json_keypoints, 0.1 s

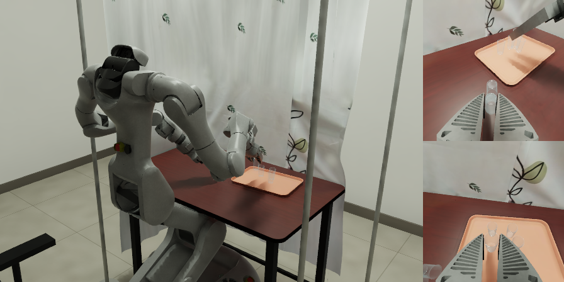R 633 -98 108, 69 12 -71, 18 -98 0, 32. L 534 63 48, 58 -41 -71, -57 -82 1, 25. Camera -930 -1144 890, 72 61 -34, 65 -76 0
{"right": {"points": [550.0, -112.9, 193.4, 628.4, -72.8, 107.9, 637.5, -123.9, 108.1]}, "left": {"points": [464.4, 111.9, 133.3, 520.7, 44.7, 48.3, 546.4, 81.5, 48.1]}}

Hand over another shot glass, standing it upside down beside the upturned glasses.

{"right": {"points": [550.1, -113.9, 193.9, 628.9, -74.6, 108.6, 637.6, -124.3, 108.7]}, "left": {"points": [464.6, 112.1, 133.5, 521.0, 45.0, 48.5, 546.6, 81.7, 48.3]}}
